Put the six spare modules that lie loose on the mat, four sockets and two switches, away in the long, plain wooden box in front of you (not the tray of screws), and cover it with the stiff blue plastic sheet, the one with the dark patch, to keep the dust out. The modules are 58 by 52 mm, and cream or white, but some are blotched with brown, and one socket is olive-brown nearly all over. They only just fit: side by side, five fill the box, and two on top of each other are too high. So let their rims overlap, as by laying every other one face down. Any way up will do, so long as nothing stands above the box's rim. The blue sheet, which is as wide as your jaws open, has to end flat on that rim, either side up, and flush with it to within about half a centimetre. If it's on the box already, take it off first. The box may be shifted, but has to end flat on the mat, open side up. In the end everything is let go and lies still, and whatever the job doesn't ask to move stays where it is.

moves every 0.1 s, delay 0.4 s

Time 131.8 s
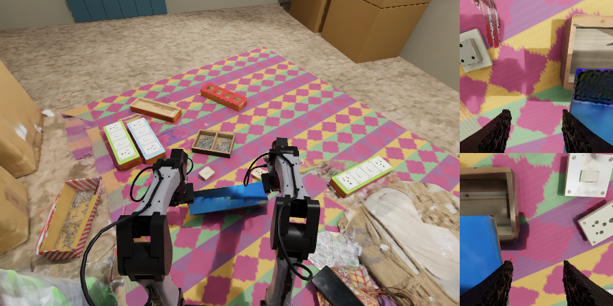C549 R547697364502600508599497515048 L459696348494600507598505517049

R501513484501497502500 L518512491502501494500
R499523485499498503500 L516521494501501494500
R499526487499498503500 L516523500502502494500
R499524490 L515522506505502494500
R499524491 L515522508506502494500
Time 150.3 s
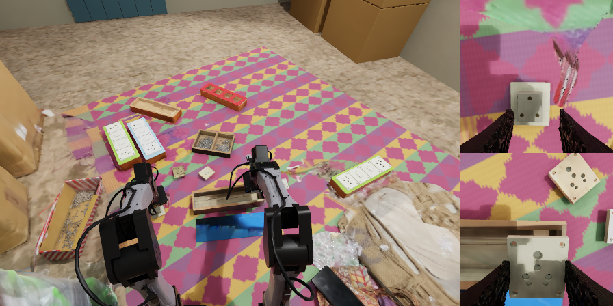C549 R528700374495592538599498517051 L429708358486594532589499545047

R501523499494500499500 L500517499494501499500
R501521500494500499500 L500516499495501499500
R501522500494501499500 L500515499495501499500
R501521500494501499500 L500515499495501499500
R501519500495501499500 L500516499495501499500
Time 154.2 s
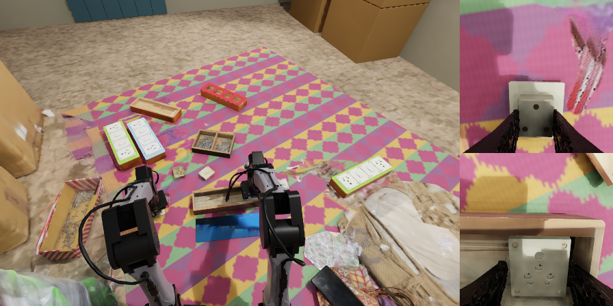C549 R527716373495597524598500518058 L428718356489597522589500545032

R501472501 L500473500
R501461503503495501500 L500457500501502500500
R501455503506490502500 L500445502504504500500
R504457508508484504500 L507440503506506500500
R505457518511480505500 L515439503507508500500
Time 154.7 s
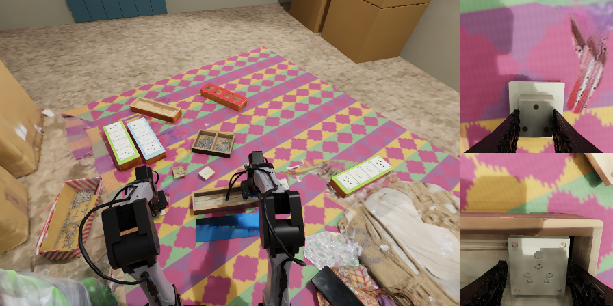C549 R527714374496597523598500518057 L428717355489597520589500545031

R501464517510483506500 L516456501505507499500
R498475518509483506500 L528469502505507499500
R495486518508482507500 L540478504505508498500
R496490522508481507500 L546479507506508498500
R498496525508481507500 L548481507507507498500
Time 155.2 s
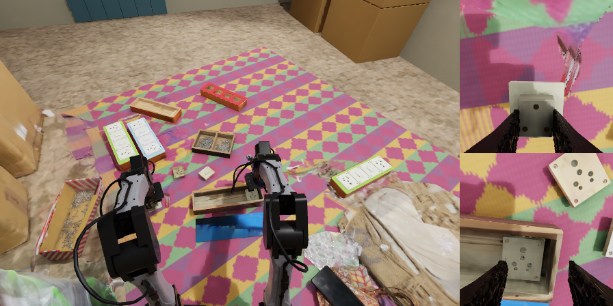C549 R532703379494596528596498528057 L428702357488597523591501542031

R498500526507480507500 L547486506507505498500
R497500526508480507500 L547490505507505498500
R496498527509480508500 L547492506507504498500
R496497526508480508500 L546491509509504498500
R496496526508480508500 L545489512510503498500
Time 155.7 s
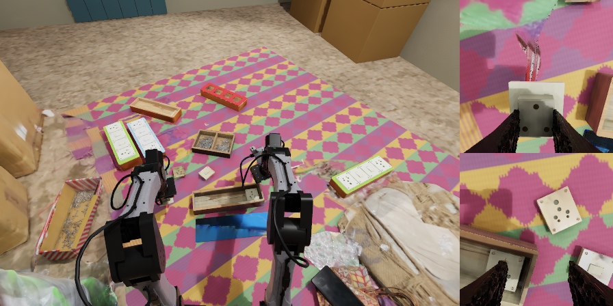C549 R535699387486593535590497544057 L443696359492596527595500530031

R495501523508480508500 L542489512511503499500
R493506517507481508500 L537489512510502499500
R491508512505482508500 L531489511510501499500
R490507510505484508500 L524490511509500500500
R489503508504487507500 L517491510509499500500
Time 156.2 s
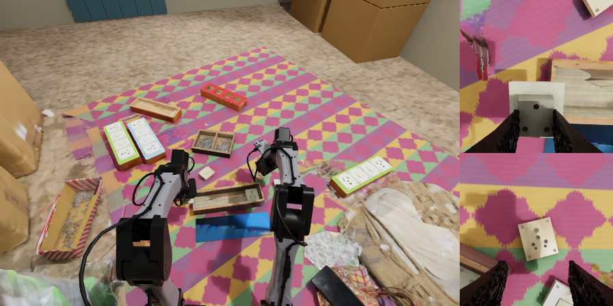C549 R539699399476588540580494560057 L463697361497596529598497519031

R489504504504490507500 L512495509508498500500
R489505502503492507500 L508499509507498500500
R489508501503493507500 L506502507506498500500
R490511501503493507500 L506504507506498500500
R490513501502494507500 L506505506505498499500
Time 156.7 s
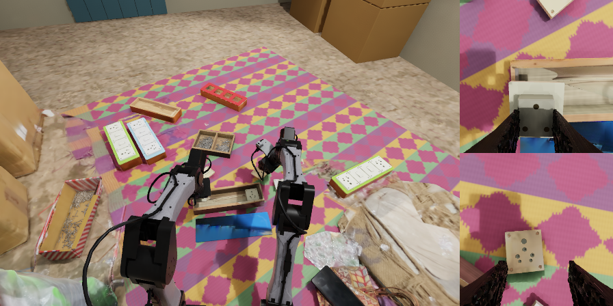C549 R541703405468586540570493571057 L474697363499594533599496513031

R490515502502494507500 L507506507505499499500
R491515502503494506500 L507506507505499499500
R491512502503495506500 L506505506505499500500
R491508502503496506500 L505504506504498500500
R491505503503497506500 L503503506504498500500
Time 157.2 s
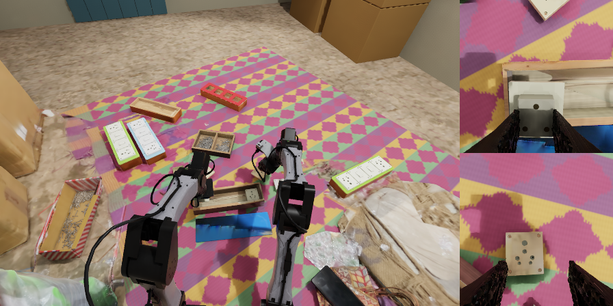C549 R540704405465585540566493575057 L476698363499594535599496512031

R490505502502497506500 L502502506503498500500
R490505501502497506500 L501502505503498500500
R491505501502497506500 L501502505503498500500
R492505501501497506500 L501502504503498500500
R494502502501498504500 L501501502
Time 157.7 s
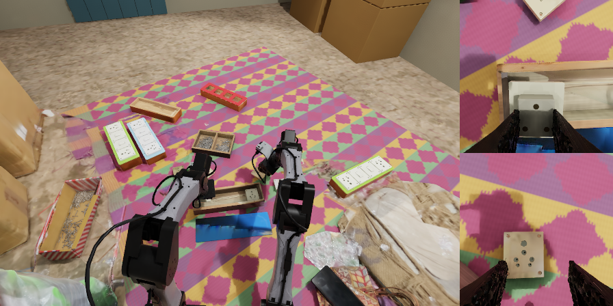C549 R540706405464584540565492576057 L478699364500593537599496511031

R496500501501499503500
R498498501
R500498500
R501498500
hold
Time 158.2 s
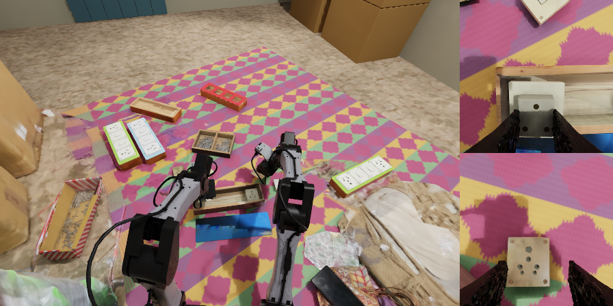C549 R538708405459582539564495577057 L478700365499592539599495513031

hold
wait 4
R499507498498500500512 L496508499497500500500
R497516496496501500512 L493517498495499501500
R497521495495501500507 L490525497492498501500
R497526494494501500500 L490531496491498501500
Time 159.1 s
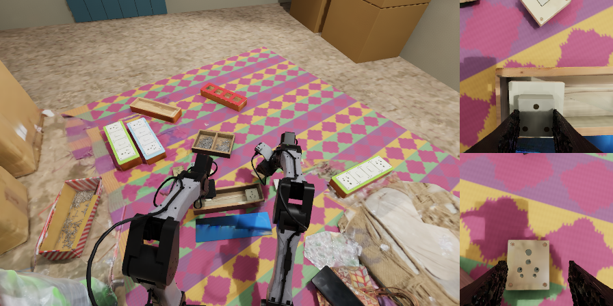C549 R538708405458581540563495577057 L478700365499592539599495514031

R497523496495501500500 L490524497492498501500
R497521497496501500500 L492520497494499501500
R497518498497501500500 L495517499494499501500
R497516499497501500500 L495516499495499500500
R498516499497501500500 L495516500495499500500
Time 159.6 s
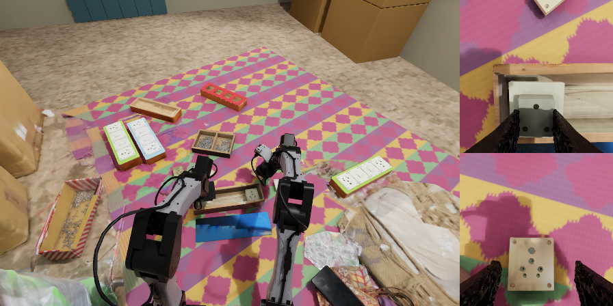C549 R538711404457582538563497577069 L477706364498594534599497515031

R497515499497501500500 L495513501496499500500
R497513499 L496513501496500500500
R498511500 L497511501496500500500
R498510500 L497511501496500500500
R497510499 L497511501496500500500
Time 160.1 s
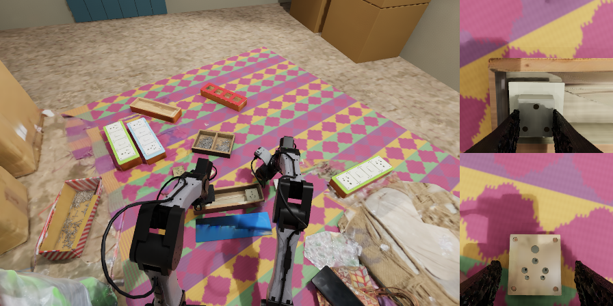C549 R538715403457583536563500577069 L476711363496596529599499515031

R497510499 L497510501496500500500
R497510499 L497507501496500500500
R499509499 L497504501
R500506499 L497502501
R500503500 L497501501
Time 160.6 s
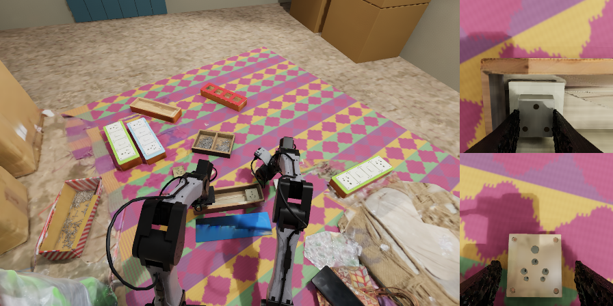C549 R538715404457583536564500577069 L476715363496596526599500516031

L497501501
L497500500
hold
hold
hold
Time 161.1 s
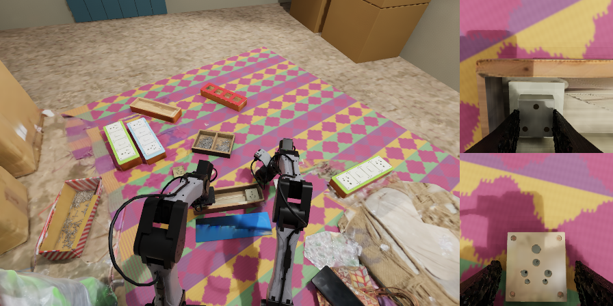C549 R538718403457583535564502576069 L475716363496597525599500516031

hold
hold
hold
R499499500500499500495 L501500501501500500514
R499499500500499500495 L501500501501500500506
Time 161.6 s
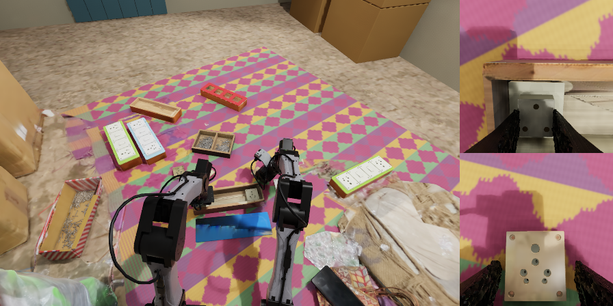C549 R538718403458584535565501576069 L474716364495597524599501516031

R499499500500499500492
R499497501500499500492
R499497501500499500492
R499497500500499500492
R499498498499500500492
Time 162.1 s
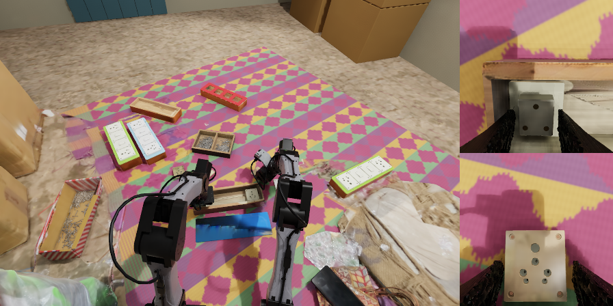C549 R538718403458584534565502576063 L474716363495597523599501516039

R499499498499500500492
R499499498499500500492
R499499499500500500495
R500499499500500500495
R500485499500500500506 L500488500
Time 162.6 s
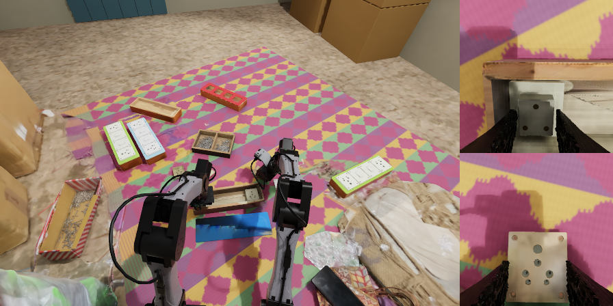C549 R538718404458584535565501576052 L474716363495597523599501516038

R499472499 L500474500
R500457500501504500500 L498460502501498500500
R500447501503509501500 L497447505504497500500
R499443498504513502500 L489449513505496500500
R498435497506515502500 L482455520506495500500
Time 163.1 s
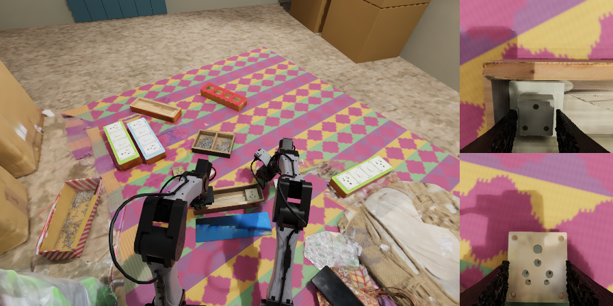C549 R538717403458584534565502576051 L474715363495597523599501516038

R498440497507514502500 L479467519504495501500
R492451492507515502500 L475481522503495501500
R487462487507516502500 L475493525502497502500
R483468484507516502500 L473502529501497502500
R479467486511518502500 L472503532502497502500
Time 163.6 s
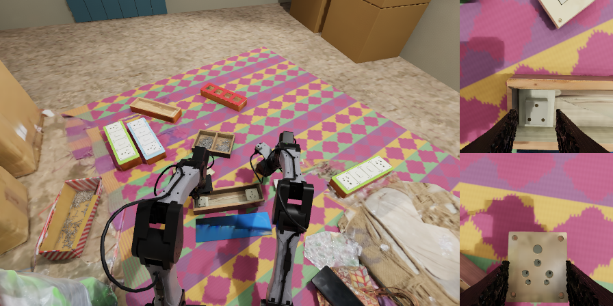C549 R537705402460584537571503570051 L472701370495596529598499519038

R479468488514519502500 L472500535503497502500
R479471487514520502500 L473497536505498502500
R479471490515521502500 L473497537505498502500
R479472491516522502500 L472498536505497502500
R480473490516523502500 L473498538505497502500
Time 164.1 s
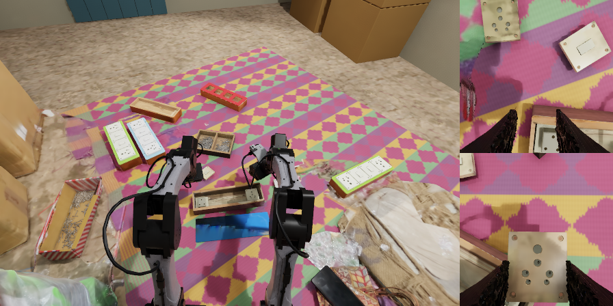C549 R528699391465584541581506558051 L462699382492594533597499525038

R482473490516523503500 L475502533505497501500
R485473493516522503500 L479505527504498501500
R489473496516521503500 L482507521503498501500
R493474499515519503500 L486505521503499501500
R497475503514516503500 L489502519503500501500
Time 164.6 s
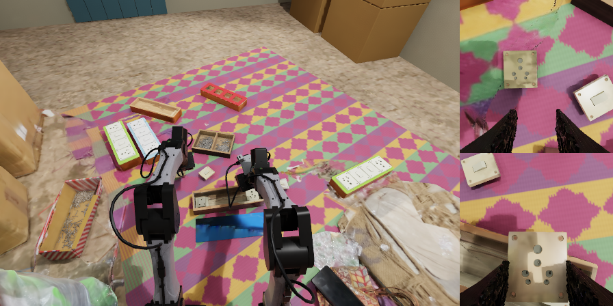C549 R516698378473583549590504542051 L452698396489591539595499530038

R500479506514513503500 L492504514503500501500
R502483506513511503500 L494507509
R502485505512509503500 L495510507
R501483506512508503500 L496512507503500501500
R500481507513507503500 L496516506
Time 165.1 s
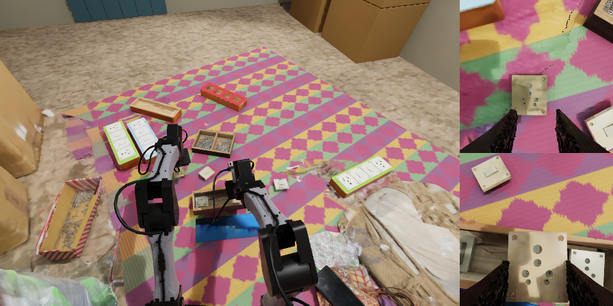C549 R509697371482580557596502528051 L446701403488591540595499532038

R499480507513507502500 L495518504
R499481507513507502500 L495516505
R500480508512506502500 L495513505
R503479509512506503500 L496513504
R505477510512505503500 L496512502
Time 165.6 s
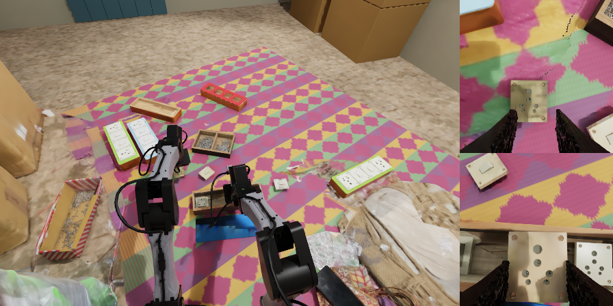C549 R507700369485580558597502522051 L446703404487590542595498532038

R504477510512505503500 L496511502
R504477510511504502500 L496511501
R504477510511504502500 L496510501
R503479510510503502500 L497510500
R502486509508502502500 L498506500
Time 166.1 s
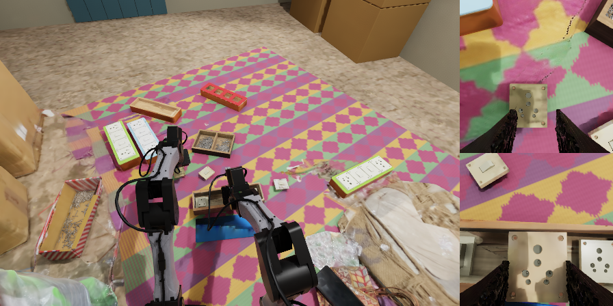C549 R506701368486579559598502520051 L446704405487589543595498532038

R501493507505502501500 L499502501
R501498504
R501500502
hold
hold
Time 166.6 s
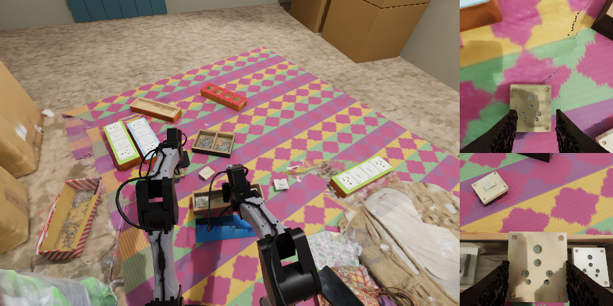C549 R507695370487574566598502518051 L445707405487589543595498532038

R500502499
hold
hold
hold
hold
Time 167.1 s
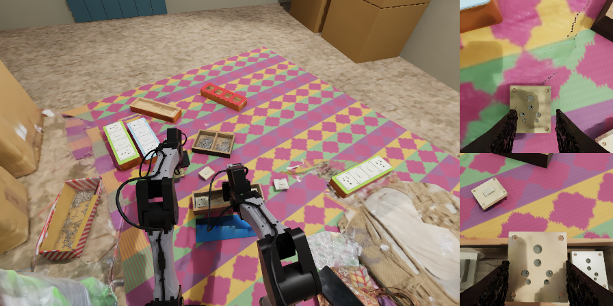C549 R507694371487572568599502517051 L445707405487589543595498532038

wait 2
R499511499497500500500 L497507499499499500532
R497520498494500499500 L495516497497499500532
R497529497492500498500 L495521496496499500517
R497535496490500498500 L496524496495500500500
R497535496490500498500 L498520496496500500500
R497531496491499498500 L500516497497500500500
R497522497494499498500 L500509498
R497521497494499498500 L500507498
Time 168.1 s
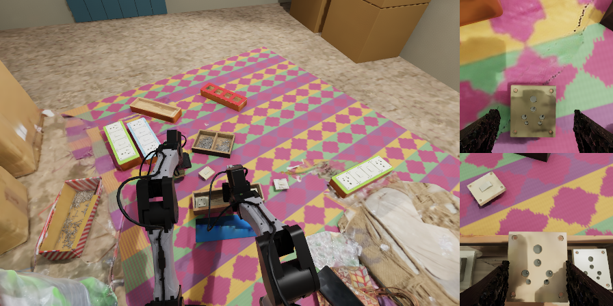C549 R507698371488575565599502516051 L444711405487591540594499533069

R497519497494499498500 L500508498498500500500
R497519497494499498500 L500508497
R497519497495499498500 L500508497
R497516498495499499500 L500504498
R497516498495499499500 L500501498
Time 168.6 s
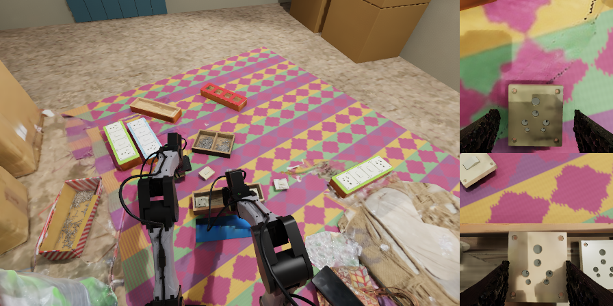C549 R507706370490579560599501516051 L443716404487592538594500533069

R497515498496499499500
R497515499496499499500
R496515500496499499500
R496514500496499499500
R496510500497499499500
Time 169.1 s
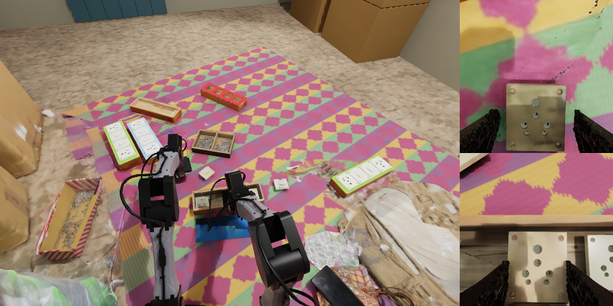C549 R508711369491582557599500516051 L443718404487592537594500533069

R496506501
R496505502
R496504502
R496504502
R496503502
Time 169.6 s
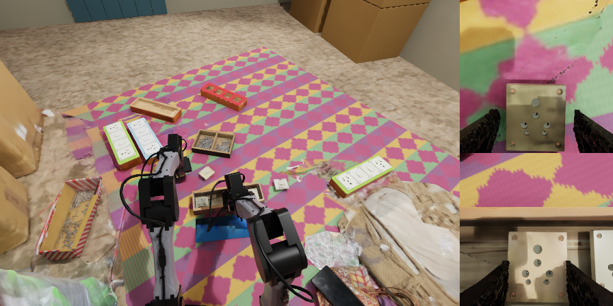C549 R508714368492583554599500516051 L443718404487592537594500533069

R497502502
hold
hold
hold
hold
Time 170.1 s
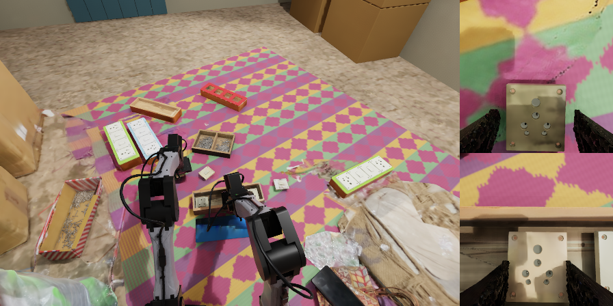C549 R507715369492584554599499516051 L443718404487592537594500533069

hold
R500500499499500500514 L500500499500500500495
R500500499499500500507 L500500500500500500495
R501501498 L500500500500500500492
R501502497 L500500500500500500492
R501503496 L500500500500500500492
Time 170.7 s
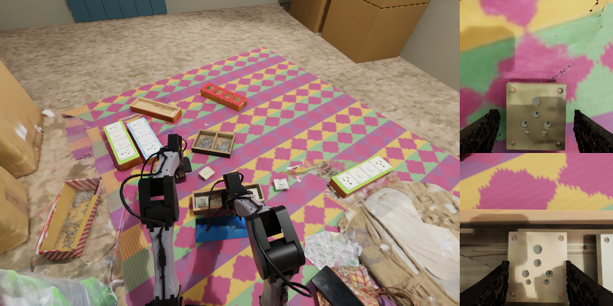C549 R507715369492584554599499516053 L443718404487592536594500533068

R501503496 L500500500500500500492
R501502497 L500500500500500500492
R501502498 L500500500500500500492
R500502498 L500500500500500500492
L500500500500500500495
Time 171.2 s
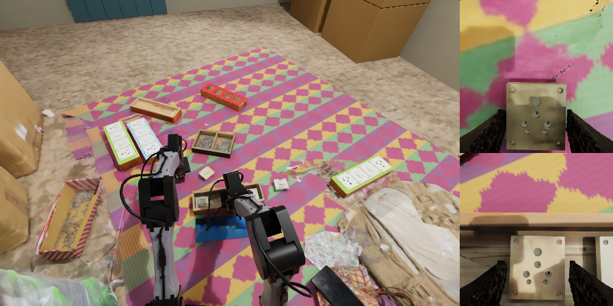C549 R507714370491584554599500516059 L443718404487592536594500533055

L500500500500500500495
R500486499 L500500500500500500506
R500471499
R503460501501507500500
R505450504504514501500
